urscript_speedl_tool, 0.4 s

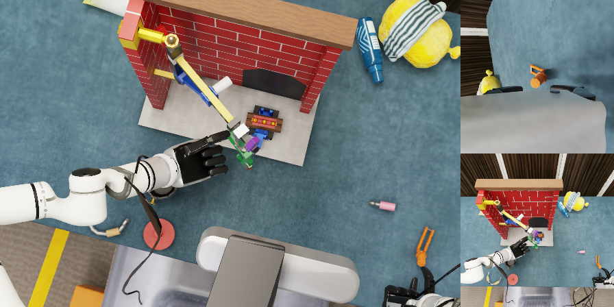R 393 1307 -23, 36 52 77, -21 85 -47, 37, tips -13 71 129, -12 129 135, -17 90 80, -35 89 75, -54 94 72. L 1 1153 245, 74 -32 60, 24 95 21, 17, tips 20 75 128, 23 116 133, 24 86 78, 40 87 71, 58 93 65. Camera 1360, 0 98 18, 100 0 0

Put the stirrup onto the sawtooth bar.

speedl(in_tool([0.000, -0.002, 0.002, 0.00, 0.00, 0.01]), a=5) # right
rq_move(145) # right
set_thumb([0.000, 0.000, 0.000]) # right
set_index([0.000, 0.000, 0.000]) # right
set_middle([0.000, 0.000, 0.000]) # right
set_ring([0.000, 0.000, 0.000]) # right
set_little([0.000, 0.000, 0.000]) # right
speedl(in_tool([-0.011, -0.016, 0.000, -0.01, 0.02, 0.00]), a=5) # left
rq_move(255) # left
set_thumb([0.000, 0.000, 0.000]) # left
set_index([0.000, 0.000, 0.000]) # left
set_middle([0.000, 0.000, 0.000]) # left
set_ring([0.000, 0.000, 0.000]) # left
set_little([0.000, 0.000, 0.000]) # left
